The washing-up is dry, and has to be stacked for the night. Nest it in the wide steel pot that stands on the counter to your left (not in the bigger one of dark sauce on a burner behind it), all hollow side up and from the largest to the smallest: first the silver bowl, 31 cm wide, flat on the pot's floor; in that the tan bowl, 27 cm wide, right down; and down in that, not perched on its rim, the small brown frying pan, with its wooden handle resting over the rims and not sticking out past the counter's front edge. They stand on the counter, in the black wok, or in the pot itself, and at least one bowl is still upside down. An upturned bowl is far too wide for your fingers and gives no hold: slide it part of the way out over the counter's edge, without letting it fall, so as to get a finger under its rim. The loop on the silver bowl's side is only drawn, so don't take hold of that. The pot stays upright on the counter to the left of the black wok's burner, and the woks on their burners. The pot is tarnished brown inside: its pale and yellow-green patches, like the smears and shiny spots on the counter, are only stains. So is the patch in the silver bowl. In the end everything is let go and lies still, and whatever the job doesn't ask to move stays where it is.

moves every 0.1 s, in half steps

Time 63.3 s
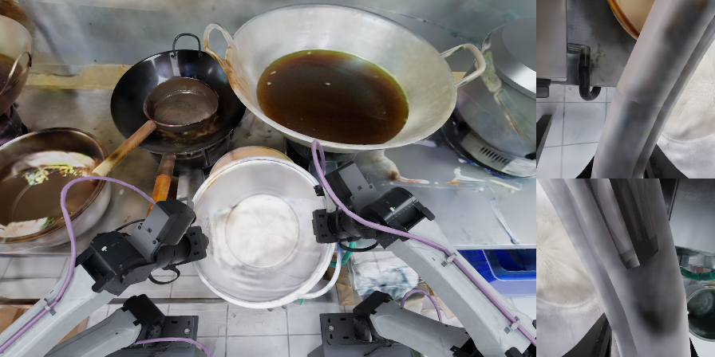C556 R534661324476592532596518519016 L468668319532582547592460506017

L504492496
L504494494
L504494494
L504494494
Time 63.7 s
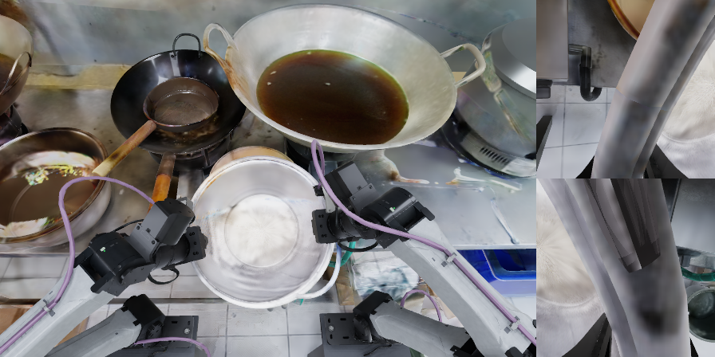C556 R534661324476592532596519520016 L467668319532582547592461506017

L506494494
L508494497
L508494497
L506494496
R500500500500500502540 L506494496
R500500500500500502540 L506494496
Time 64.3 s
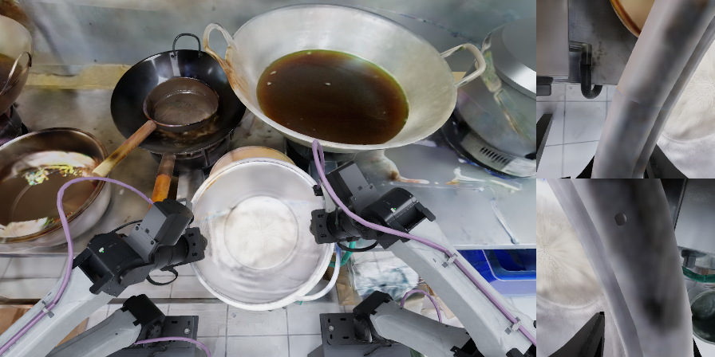C556 R533660323473591532596521521025 L467668318533583546592461506017

R506504498500502498531 L508494503
R520522495493504487500 L505486518508494495490
R525528492491504483500 L504482526512490495490
R523528492491504483500 L504484526512490495490
